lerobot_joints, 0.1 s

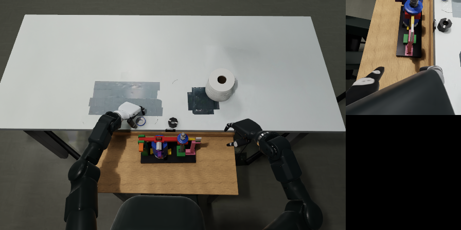R joints -43 -53 20 -3 -14 1 50, 464 -237 174, -8 64 -77, 99 13 0, 54, tips -16 75 196, -9 142 189, -19 101 133, -40 110 125, -61 122 120. L joints -61 25 -40 53 32 -11 -25, 598 145 14, -24 -58 -78, 92 -39 1, 66, tips 62 73 159, 54 171 157, 50 112 118, 72 114 107, 94 120 97. Camera 77 -37 1145, 44 2 -90, 5 -100 0
{"right_j1.pos": -43.2, "right_j2.pos": -53.2, "right_j3.pos": 20.2, "right_j4.pos": -2.8, "right_j5.pos": -13.6, "right_j6.pos": 1.3, "right_j7.pos": 50.1, "right_grip.pos": 56, "right_thumb_x.pos": -15.6, "right_thumb_y.pos": 75.5, "right_thumb_z.pos": 196.0, "right_index_x.pos": -8.7, "right_index_y.pos": 141.9, "right_index_z.pos": 188.5, "right_middle_x.pos": -18.6, "right_middle_y.pos": 100.6, "right_middle_z.pos": 133.4, "right_ring_x.pos": -40.0, "right_ring_y.pos": 109.8, "right_ring_z.pos": 125.4, "right_little_x.pos": -60.8, "right_little_y.pos": 122.2, "right_little_z.pos": 120.1, "left_j1.pos": -60.7, "left_j2.pos": 24.7, "left_j3.pos": -40.4, "left_j4.pos": 53.5, "left_j5.pos": 32.4, "left_j6.pos": -11.4, "left_j7.pos": -24.8, "left_grip.pos": 66, "left_thumb_x.pos": 61.6, "left_thumb_y.pos": 73.1, "left_thumb_z.pos": 158.6, "left_index_x.pos": 54.4, "left_index_y.pos": 170.7, "left_index_z.pos": 156.7, "left_middle_x.pos": 50.3, "left_middle_y.pos": 112.0, "left_middle_z.pos": 117.9, "left_ring_x.pos": 71.8, "left_ring_y.pos": 114.1, "left_ring_z.pos": 107.0, "left_little_x.pos": 94.1, "left_little_y.pos": 119.6, "left_little_z.pos": 96.7}

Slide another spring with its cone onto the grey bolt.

{"right_j1.pos": -43.2, "right_j2.pos": -53.2, "right_j3.pos": 20.2, "right_j4.pos": -2.8, "right_j5.pos": -13.6, "right_j6.pos": 1.3, "right_j7.pos": 50.1, "right_grip.pos": 61, "right_thumb_x.pos": -15.6, "right_thumb_y.pos": 76.1, "right_thumb_z.pos": 196.0, "right_index_x.pos": -8.7, "right_index_y.pos": 141.8, "right_index_z.pos": 188.5, "right_middle_x.pos": -18.6, "right_middle_y.pos": 100.6, "right_middle_z.pos": 133.4, "right_ring_x.pos": -40.0, "right_ring_y.pos": 109.8, "right_ring_z.pos": 125.4, "right_little_x.pos": -60.8, "right_little_y.pos": 122.2, "right_little_z.pos": 120.1, "left_j1.pos": -60.4, "left_j2.pos": 24.6, "left_j3.pos": -40.6, "left_j4.pos": 53.5, "left_j5.pos": 32.5, "left_j6.pos": -11.9, "left_j7.pos": -24.5, "left_grip.pos": 28, "left_thumb_x.pos": 61.7, "left_thumb_y.pos": 82.5, "left_thumb_z.pos": 160.7, "left_index_x.pos": 54.0, "left_index_y.pos": 164.7, "left_index_z.pos": 157.3, "left_middle_x.pos": 50.3, "left_middle_y.pos": 112.0, "left_middle_z.pos": 117.8, "left_ring_x.pos": 71.7, "left_ring_y.pos": 114.1, "left_ring_z.pos": 106.9, "left_little_x.pos": 94.1, "left_little_y.pos": 119.6, "left_little_z.pos": 96.7}
